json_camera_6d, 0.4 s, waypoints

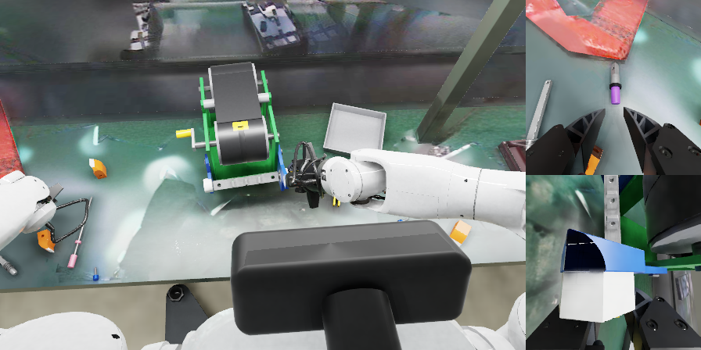R 78 -3 915, -45 -3 89, -12 -99 -10, 16. L -557 87 912, -42 14 90, 62 -68 40, 39. Camera 872, 0 -50 -87
{"right": {"position": [0.078, -0.003, 0.915], "rotation": [-0.887, 0.151, -0.437, -0.121, -0.988, -0.095], "gripper": 0.016}, "left": {"position": [-0.557, 0.087, 0.912], "rotation": [-0.661, -0.723, -0.201, 0.620, -0.677, 0.397], "gripper": 0.039}}

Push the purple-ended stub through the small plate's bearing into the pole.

{"right": {"position": [0.078, -0.002, 0.915], "rotation": [-0.887, 0.150, -0.436, -0.121, -0.988, -0.096], "gripper": 0.000}, "left": {"position": [-0.573, 0.077, 0.925], "rotation": [-0.693, -0.709, -0.134, 0.620, -0.680, 0.391], "gripper": 0.041}}
